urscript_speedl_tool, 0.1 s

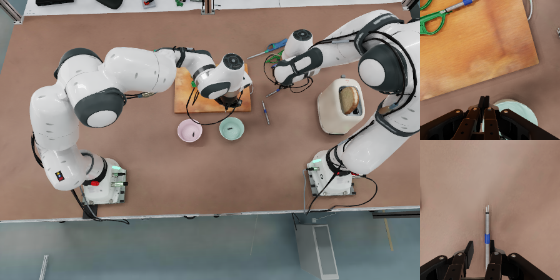R 346 1052 668, 2 100 0, 53 -1 -85, 30. L 69 996 513, 0 100 4, 96 1 -29, 5. Camera 1098, -1 94 33, 100 1 0

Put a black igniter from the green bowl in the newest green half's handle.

speedl(in_tool([0.004, -0.002, -0.002, 0.00, 0.03, -0.02]), a=5) # right
rq_move(169) # right
speedl(in_tool([0.208, -0.086, 0.002, -0.01, -0.01, -1.96]), a=5) # left
rq_move(255) # left
